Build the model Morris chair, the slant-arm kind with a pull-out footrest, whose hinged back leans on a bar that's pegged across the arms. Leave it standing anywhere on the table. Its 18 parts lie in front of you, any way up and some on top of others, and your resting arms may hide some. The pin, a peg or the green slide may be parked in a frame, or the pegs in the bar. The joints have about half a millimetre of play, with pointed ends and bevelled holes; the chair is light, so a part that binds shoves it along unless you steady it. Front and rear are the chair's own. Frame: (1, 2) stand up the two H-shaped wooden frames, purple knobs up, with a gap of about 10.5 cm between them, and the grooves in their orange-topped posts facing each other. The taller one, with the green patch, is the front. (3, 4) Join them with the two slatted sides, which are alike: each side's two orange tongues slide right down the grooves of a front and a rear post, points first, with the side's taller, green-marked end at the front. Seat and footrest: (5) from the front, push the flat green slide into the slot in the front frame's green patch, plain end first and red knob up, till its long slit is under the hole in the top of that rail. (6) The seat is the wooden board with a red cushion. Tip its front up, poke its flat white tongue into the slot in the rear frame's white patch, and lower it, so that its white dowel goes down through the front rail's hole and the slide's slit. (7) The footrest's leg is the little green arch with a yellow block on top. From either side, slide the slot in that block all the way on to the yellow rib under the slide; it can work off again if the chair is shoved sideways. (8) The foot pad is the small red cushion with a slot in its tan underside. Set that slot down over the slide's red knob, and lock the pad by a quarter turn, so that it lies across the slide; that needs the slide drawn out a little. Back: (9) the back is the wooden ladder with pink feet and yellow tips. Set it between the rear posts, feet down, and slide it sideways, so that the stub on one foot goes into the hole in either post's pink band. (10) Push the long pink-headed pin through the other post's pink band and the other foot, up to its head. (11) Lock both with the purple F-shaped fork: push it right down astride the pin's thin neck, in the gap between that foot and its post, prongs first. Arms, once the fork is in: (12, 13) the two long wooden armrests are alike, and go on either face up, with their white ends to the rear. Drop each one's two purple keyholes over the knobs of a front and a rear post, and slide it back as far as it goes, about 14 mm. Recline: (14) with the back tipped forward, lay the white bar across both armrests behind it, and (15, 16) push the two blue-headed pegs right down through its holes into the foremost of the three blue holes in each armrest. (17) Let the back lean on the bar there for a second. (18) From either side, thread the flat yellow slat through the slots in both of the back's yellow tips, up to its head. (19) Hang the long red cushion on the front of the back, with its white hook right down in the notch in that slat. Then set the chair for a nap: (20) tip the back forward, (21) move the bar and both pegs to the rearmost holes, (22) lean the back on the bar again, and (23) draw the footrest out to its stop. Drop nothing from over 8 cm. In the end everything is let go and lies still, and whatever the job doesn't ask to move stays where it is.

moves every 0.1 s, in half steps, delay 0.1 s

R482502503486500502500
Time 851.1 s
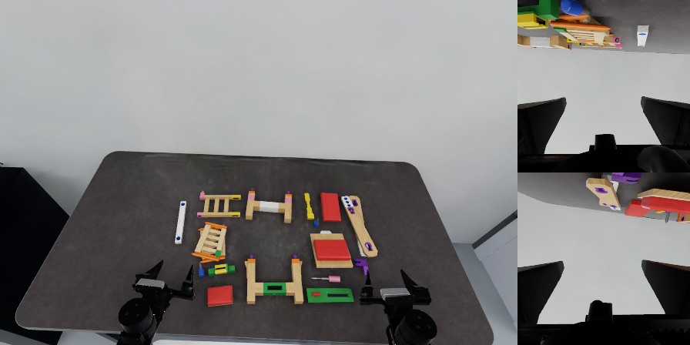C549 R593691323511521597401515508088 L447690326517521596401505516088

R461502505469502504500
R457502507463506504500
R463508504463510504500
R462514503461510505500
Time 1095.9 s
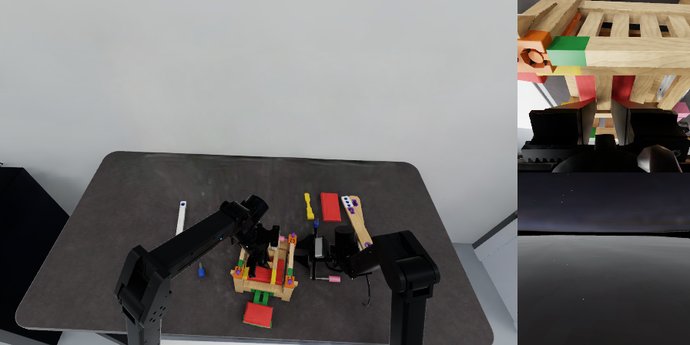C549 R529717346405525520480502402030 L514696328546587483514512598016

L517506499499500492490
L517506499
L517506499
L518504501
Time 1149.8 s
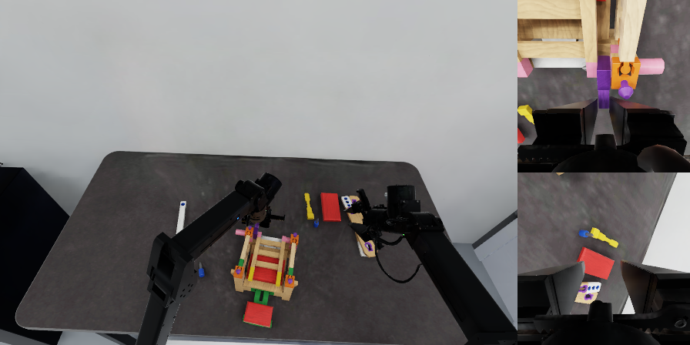C549 R570674357461576552464436567040 L505696365502596527402497517012

hold
L500504500500500500518
L499504498500500500518
L500502500500500500514
hold
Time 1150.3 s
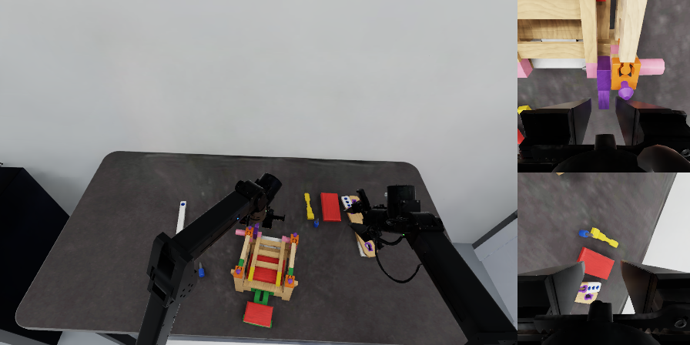C549 R570674357461576552464436567040 L505696365502596527402497517027

hold
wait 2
L498474496
L499448492
R509512505501494491500 L472444485500494500500
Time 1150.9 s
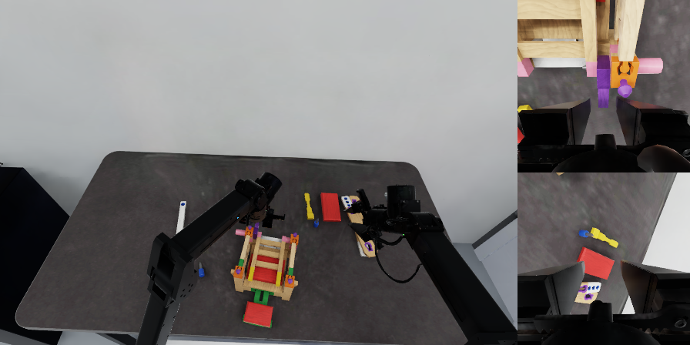C549 R570674357461576552464436567040 L505694365502596527402497517028

R515524511504486483500 L446456479500486500500
R519532514502484480500 L434466482501484502500
R519532514504482477500 L430474483501482502500
R519530516504482477500 L429480479500480500500
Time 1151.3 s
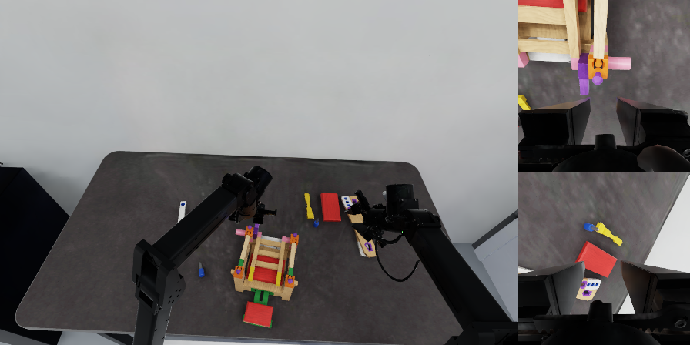C549 R573678359464579550453439563040 L496685362500596527401497511028

R519528514504482477500 L430482481500480500500
R519530514502480478500 L430482481501480502500
R519530514502480478500 L429486479501480502500
R518530512502480480500 L429488479501480502500
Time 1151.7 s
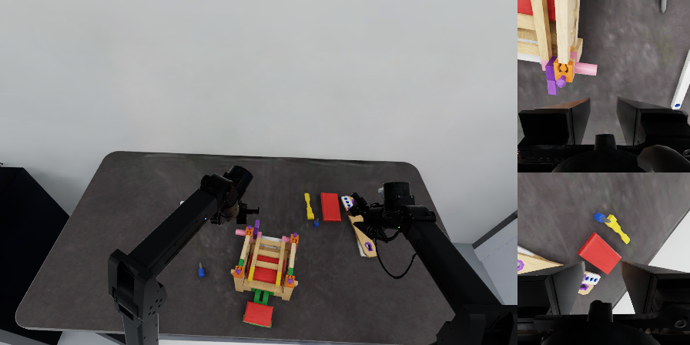C549 R576683362470583548438445556040 L483682358496596527400497499028

R518530512501480480500 L427490480501480502500
R519530516500480478500 L426492478500480500500
R519530514500480478500 L429492479500480500500
R520532511500478478500 L430494481502482499500
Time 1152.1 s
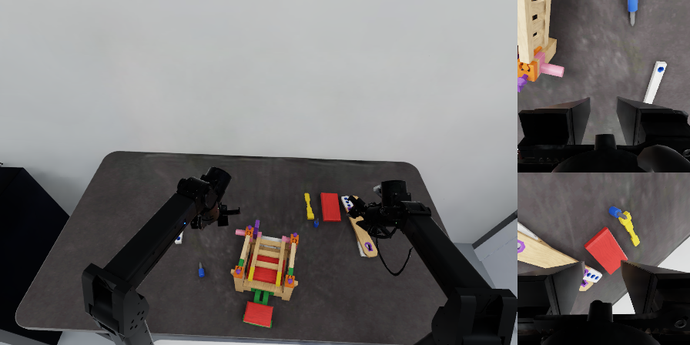C549 R579689364475586545425454547040 L469680355492596526401496486028

R520532511498478479500 L428498478503482501500
R518532512499478481500 L432498480503482501500
R518530512499478481500 L430500481503482501500
R518532512497478482500 L427504480503480501500
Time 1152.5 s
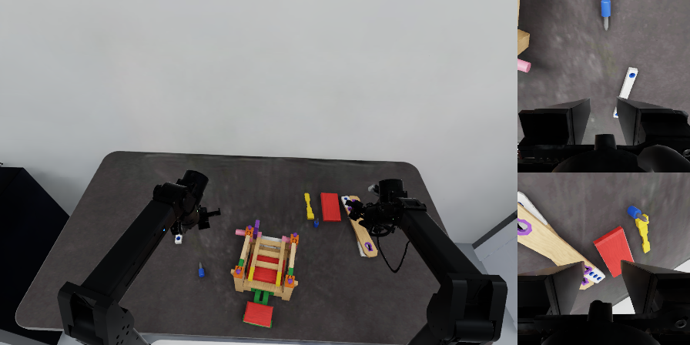C549 R583694367480589541414464536040 L455680351489596525404496473028

R518530512497478482500 L430504481500482500500
R517532510497478482518 L432506482500482500500
R518532512497476482518 L432510480502482499500
R518532512495478483510 L433510480503484501500
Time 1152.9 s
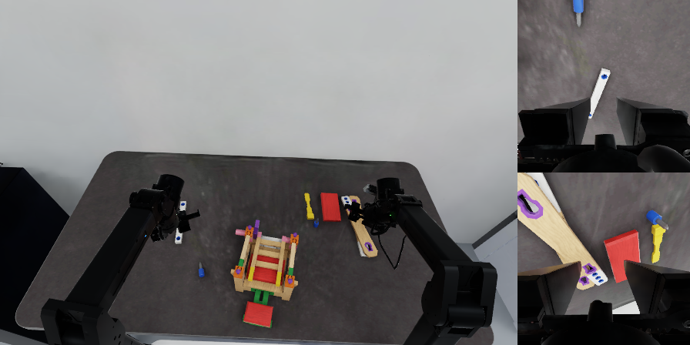C549 R586700369485591538406475523052 L440681347485596523408495460028

R517532510495476483500 L436516481503486501500
R516530508494476485500 L439524484502486499500
R515528509495478487500 L445524486502488499500
R510522504496486491500 L465516493504492498500
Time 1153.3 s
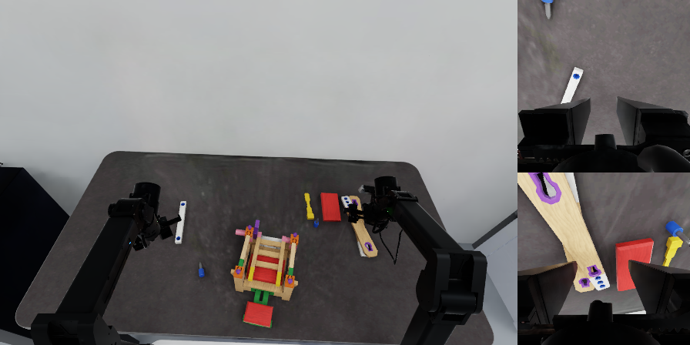C549 R589705371490593534402486510058 L427685343482596521414495450028

R511526506495482489500 L486504497
R513530510493480488500
R515532509493478488500
R509520501494486492500
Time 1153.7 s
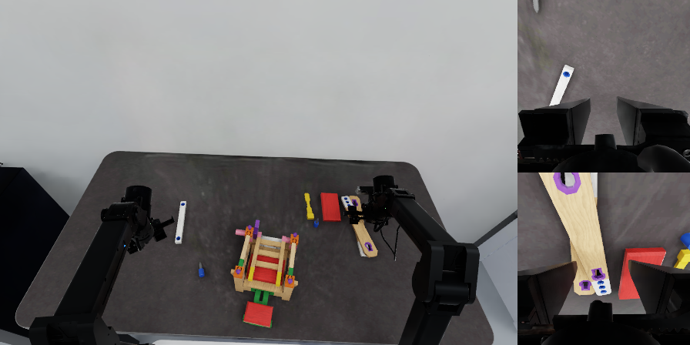C549 R592709373493595531400494498058 L424687343482596522415496448028

R507516501495488493500
R506518504496490495500
R505522502494488496500
R505520502494488496500
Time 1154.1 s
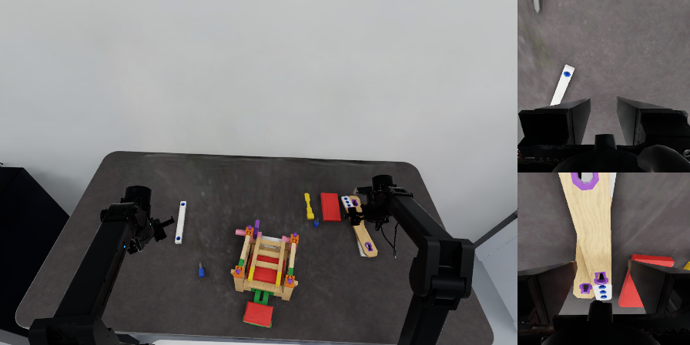C549 R594712374496596529400499490058 L424687343482596522415496448028

R505518502496488495500
R505520502496490495500
R503516501497494497500
R500510500
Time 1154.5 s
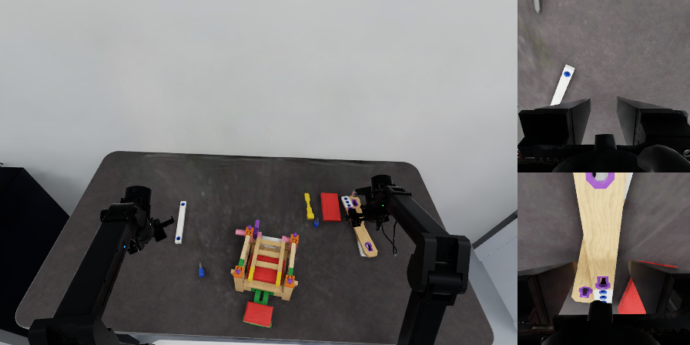C549 R595714375498596527401502483058 L424687343482596522415496448028

R497508499
R497508499
R497508497
R497508497
R497508497
R497508497
R497508497
R497506497
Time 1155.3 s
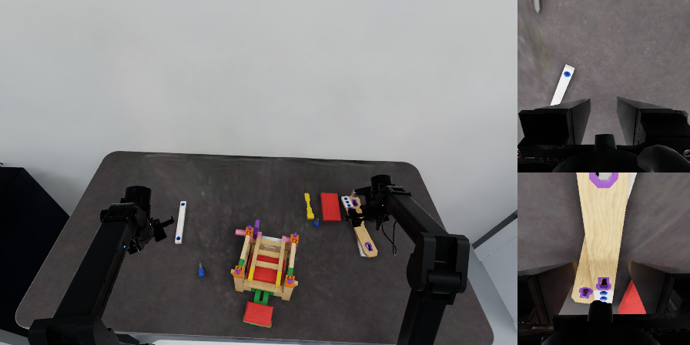C549 R595714375498596527402503483058 L424687343482596522415496448028

R497504499
hold
hold
hold
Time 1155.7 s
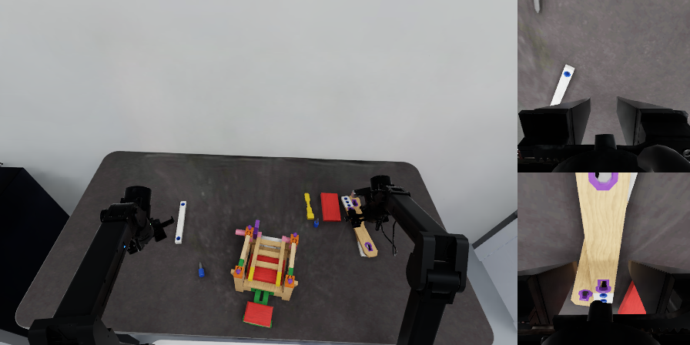C549 R595715375498597526402503483058 L424687343482596522415496448028

hold
R498512505
R495524509
R496526510
R496522510
R499512507
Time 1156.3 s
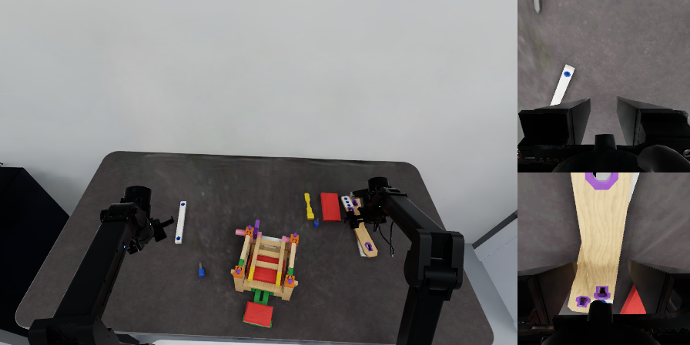C549 R595719376497597525402502482058 L424687343482596522415496448028

R499506503
R499502503501502502460
R499500503501502502460
R498500501501502502460
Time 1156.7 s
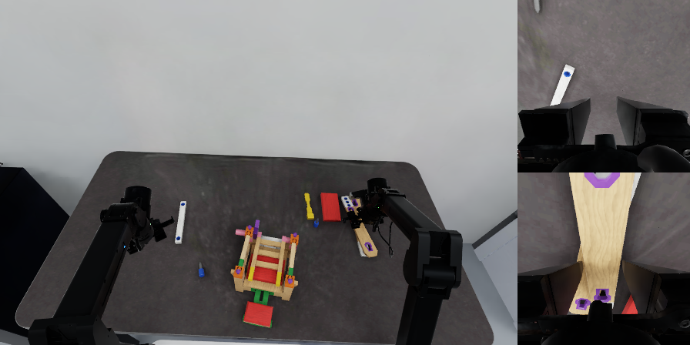C549 R595720376498597526402502482041 L424687343482596522415496448028

R498500501500502500462
R498500501500502500462
R498500501500500500462
R491474495
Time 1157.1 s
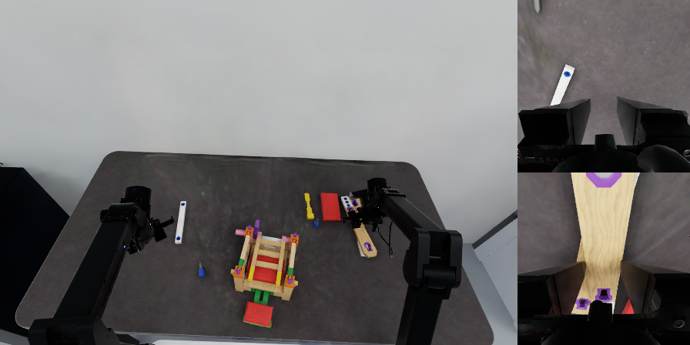C549 R595720376497597526401502483038 L424687343482596522415496448028

R484446487500502500490
R466440475500506500490
R450448468499510498490
R443462461496510500490
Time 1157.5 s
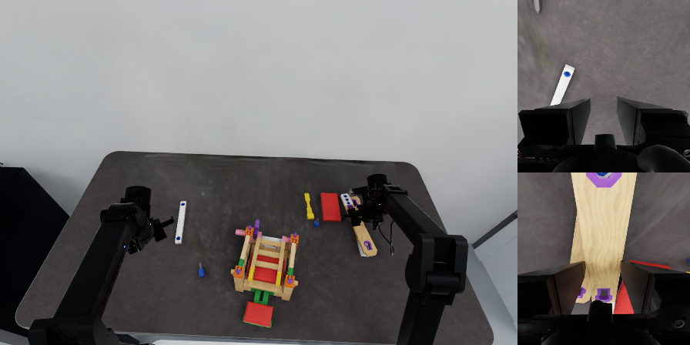C549 R591712374498597525401502485038 L424687343482596522415496448028

R463476474497508499490
R466474475499510498490
R462470470499512498490
R448460463497512499490
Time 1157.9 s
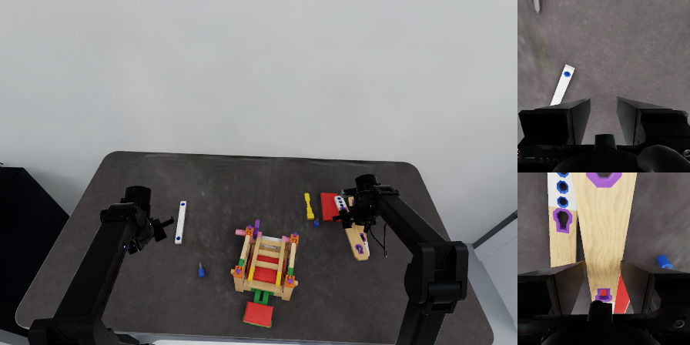C549 R582707368499597523401502489038 L424687343482596522415496448028

R462472475500510500490
R465476473499510498490
R462470470498512496490
R448462463497514499490
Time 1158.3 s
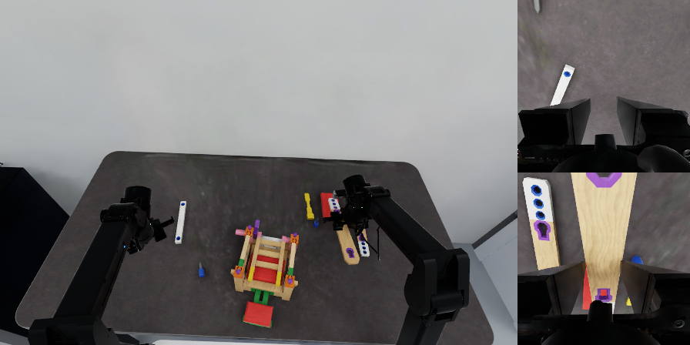C549 R573703362500598521400501494038 L424687343482596522415496448028

R464472476500510500490
R468472474499510498490
R462468470499512498490
R446462464499512498490
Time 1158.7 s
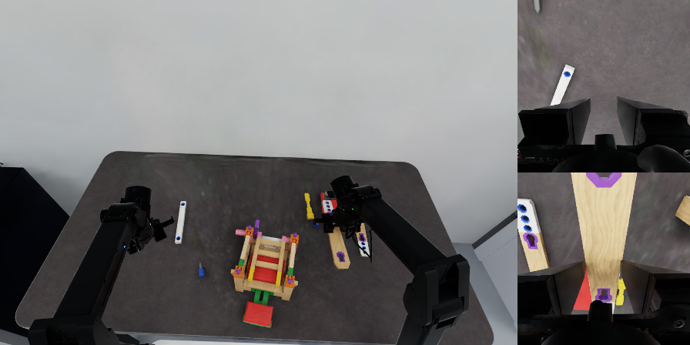C549 R564698357501598519400501499038 L424687343482596522415496448028

R464474476500510500490
R469476476499512498490
R462472470500514496490
R444466463501512497490
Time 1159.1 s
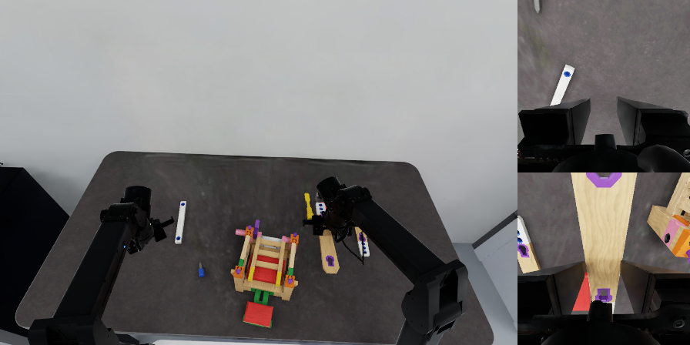C549 R555693351502598518400502504038 L424687343482596522415496448028

R465476473499510498490
R470476475499512498490
R462476470499514498490
R448476463499512498490
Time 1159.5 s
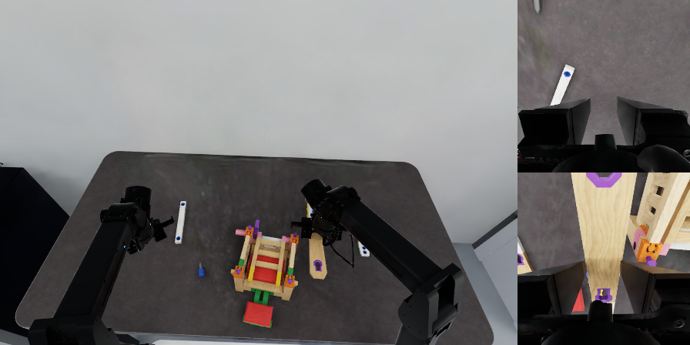C549 R546688346503599517400501509038 L424687343482596522415496448028

R465484473498510496490
R476490479500510496490
R481494484500510496490
R479494485500510496490
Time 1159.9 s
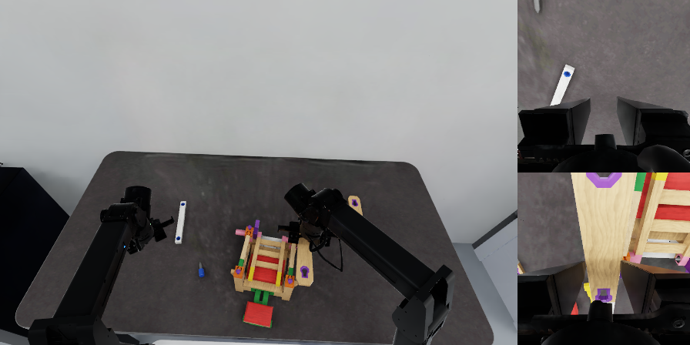C549 R537686340504599515401502513038 L424687343482596522415496448028

R481494486501508497490
R489494489501506497490
R493494494503506497490
R493496494503506497490
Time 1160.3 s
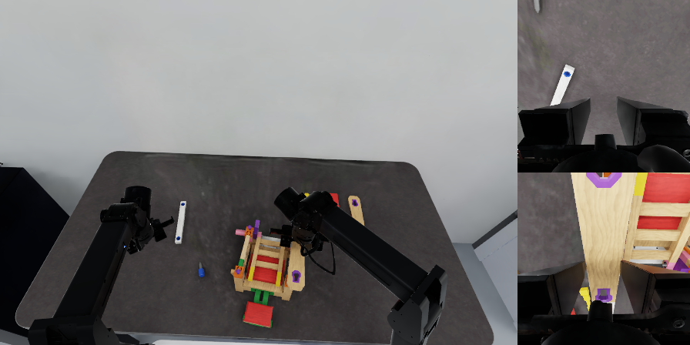C549 R532685337504599514401502516038 L424687343482596522415496448028

R495496493502504495490
R495496493500504496490
R495496493
R499496498
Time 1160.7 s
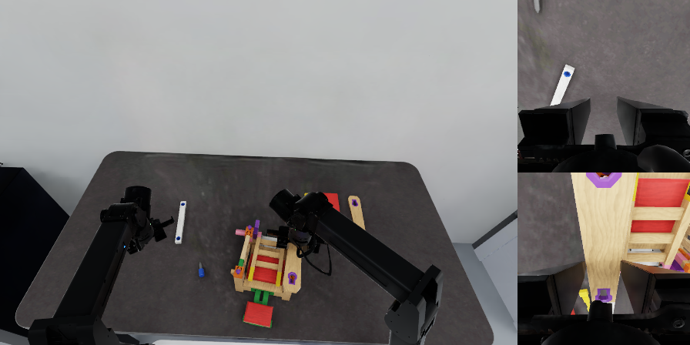C549 R530685336505599513402502518038 L424687343482596522415496448028

R503498501
R507498501
R508498503
R507498501
R507498501
R508498503
R508496503
R506496504
R505496502
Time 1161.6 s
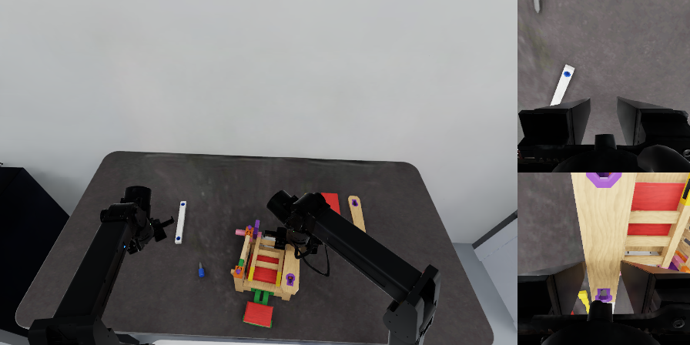C549 R529685335505599513402503518038 L424687343482596522415496448028

R507498501
R507498501
R507498501
R508498503
R506498504
R506496504
R508496503
R507498501
R507498501
R508498503
R506496504
R506496504
R506496504
R508498503
R508498503
R507496501
R506496504
R506496504
R509502505506504498490
R510508509508506499490
R509504511510504498490
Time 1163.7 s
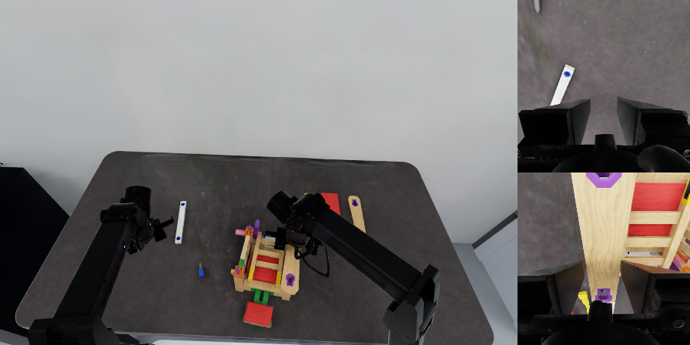C549 R529686335505599513402503519038 L424687343482596522415496448028

R506502510508502499490
R507504506506502500490
R505506502
R506506504
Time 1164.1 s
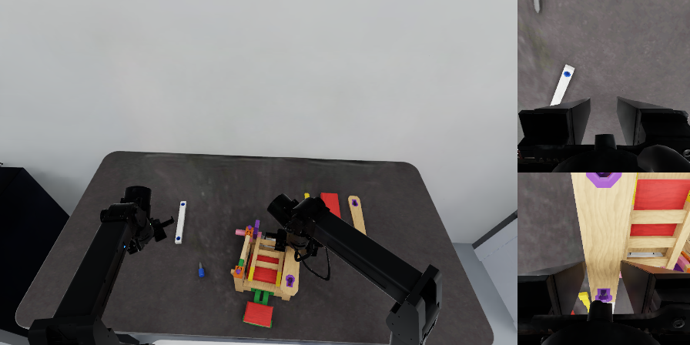C549 R530688335505599515402502519038 L424687343482596522415496448028

R505508507
R504506505
R502508504
R503510501
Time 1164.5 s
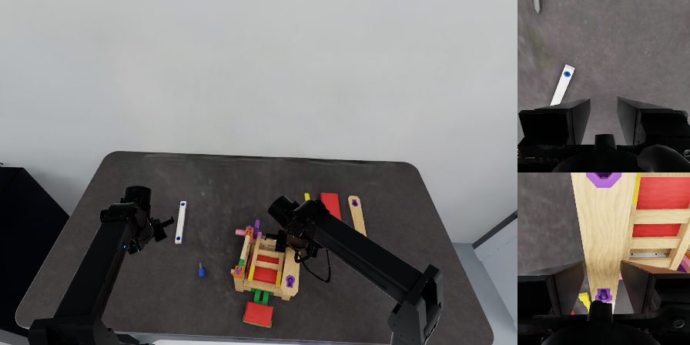C549 R530690336505599516402502520038 L424687343482596522415496448028

R503508501
R500508500
R500508500
R503510501
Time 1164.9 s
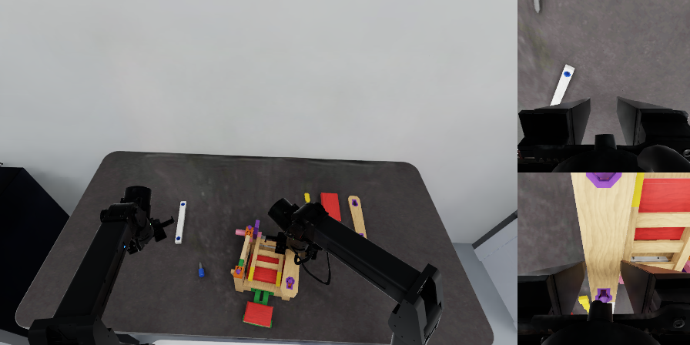C549 R530692336505599516402502520038 L424687343482596522415496448028

R500500500500500500490
hold
hold
hold
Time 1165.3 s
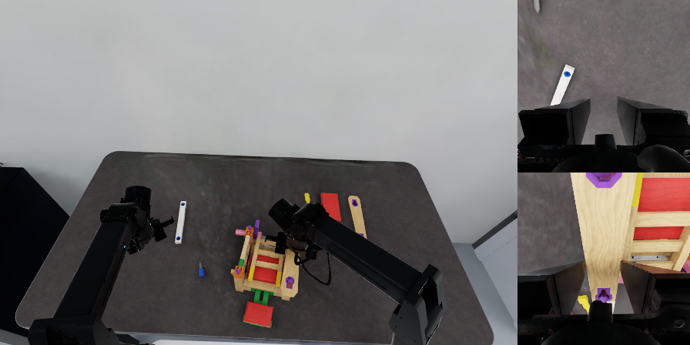C549 R530692336505599516402501520038 L424687343482596522415496448028

hold
R502502504501498502490
R502504510
R500504511
R501504513
R502506514499498503490
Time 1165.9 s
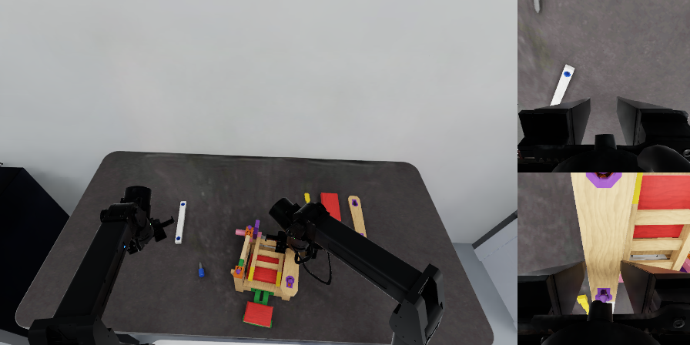C549 R530692337504599517402500520038 L424687343482596522415496448028

R503506518
R506506519498498501490
R503506514
R500510515
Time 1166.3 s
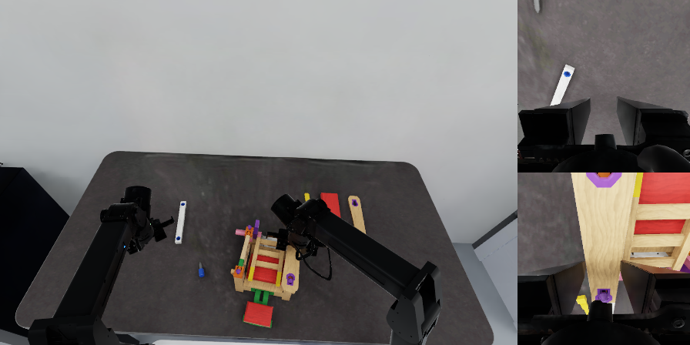C549 R530693338502599514402500519038 L424687343482596522415496448028

R499516518504500498490
R499516518
R500500500500500500490
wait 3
R499502498501500497490
R500502496500500494490
R502500499
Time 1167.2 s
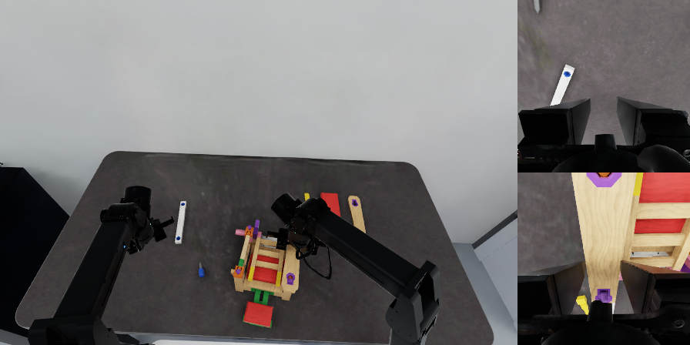C549 R530693338503599514402500519038 L424687343482596522415496448028

R505498502
R504500505502498499490
R504500505
R500502504
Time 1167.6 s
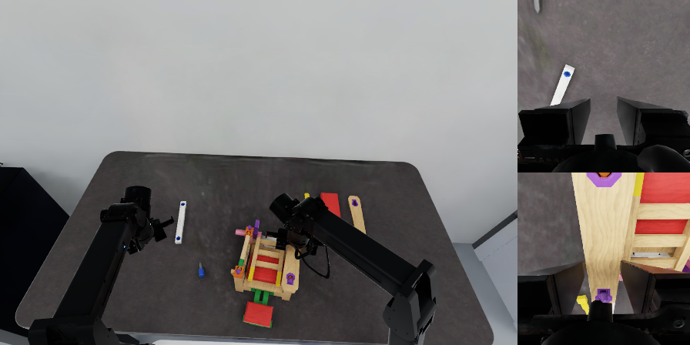C549 R530693338504599514402502519038 L424687343482596522415496448028

R496506506
R496504506
R498502505500498500490
R500500506
R502498506
R501500508
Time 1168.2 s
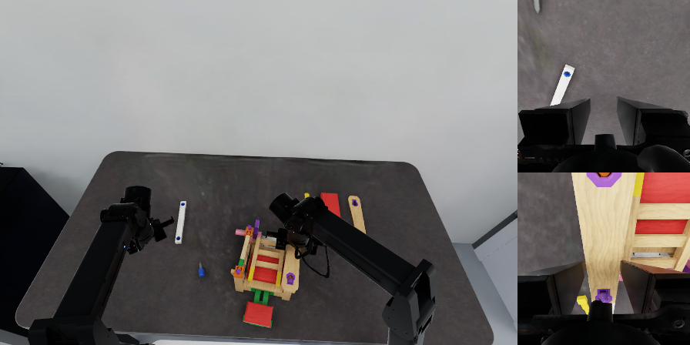C549 R530693338505599513402502519038 L424687343482596522415496448028

R500502511503498501490
R498504512
R496506512
R497504510
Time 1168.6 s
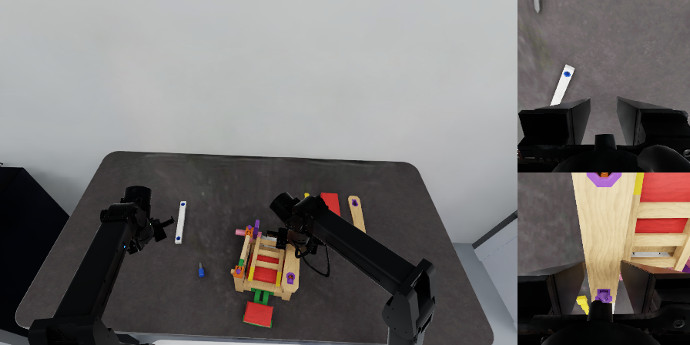C549 R530693339504599513402502519038 L424687343482596522415496448028

R501502508502498499490
R500502511
R501504513
R499508513
R497514514503498503490
R497514514
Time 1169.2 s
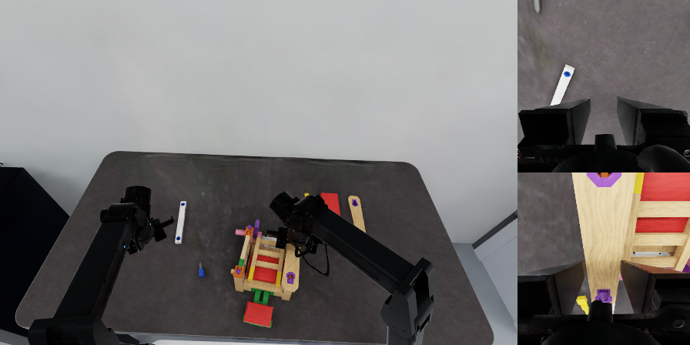C549 R531693339504599512402502519038 L424687343482596522415496448028

R497518514
R500500500500500500490
hold
hold
